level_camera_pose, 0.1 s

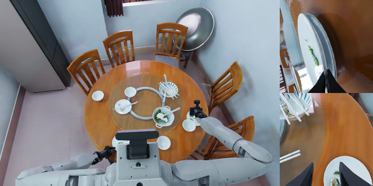R 468 1255 684, -3 62 78, 100 1 3, 39. L -216 1427 377, 65 55 53, -42 84 -34, 3. Camera 1459, 0 83 56, 100 0 0
R617814421497562578600501503039 L446857344565555553458584466003

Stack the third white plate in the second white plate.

R617814421496562578600501504040 L446857344565555553458584466016
